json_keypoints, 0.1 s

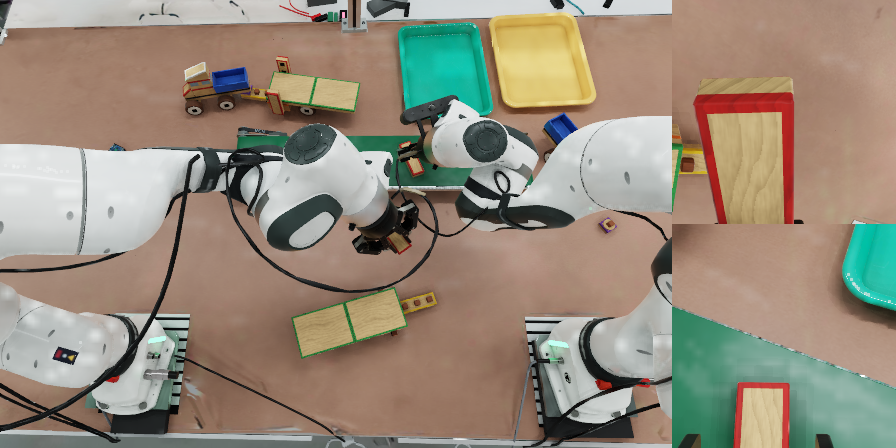R 467 -151 137, 46 18 -87, 34 -94 -1, 54. L 190 -89 260, -12 -42 -90, 51 -80 31, 31. Camera -22 4 1024, 31 4 -95, 1 -100 -4
{"right": {"points": [411.7, -173.0, 240.8, 454.5, -116.8, 137.0, 479.7, -185.9, 136.1]}, "left": {"points": [204.6, -38.0, 368.0, 203.2, -108.9, 267.9, 177.4, -68.2, 252.3]}}

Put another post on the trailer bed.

{"right": {"points": [430.0, -165.0, 209.7, 473.3, -109.7, 105.8, 498.5, -178.4, 105.5]}, "left": {"points": [204.9, -38.2, 368.1, 195.6, -96.8, 263.3, 185.4, -80.7, 257.1]}}
